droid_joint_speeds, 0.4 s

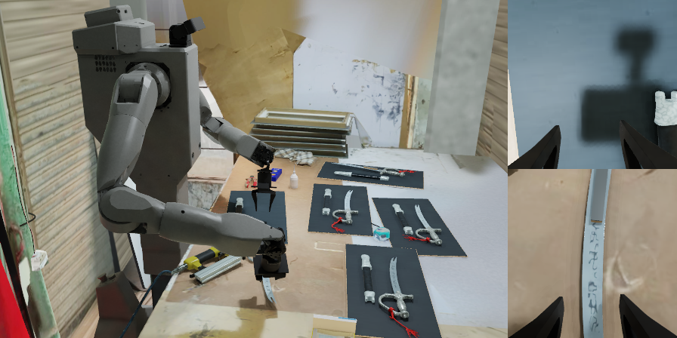R joints -2 -55 16 87 7 12 81, 442 -401 57, -12 50 -86, 97 22 0, 45. L joints 17 43 -51 -113 -15 49 63, 386 58 83, -1 -37 -93, -100 -4 3, 50. Camera 540 -1752 914, -10 93 -34, 99 11 0

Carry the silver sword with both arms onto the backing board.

[0.01, 0.01, 0.02, 0.01, 0.00, 0.00, 0.00, 0.50, -0.05, -0.61, -0.04, 0.32, -0.12, 0.07, -0.22, 0.44]
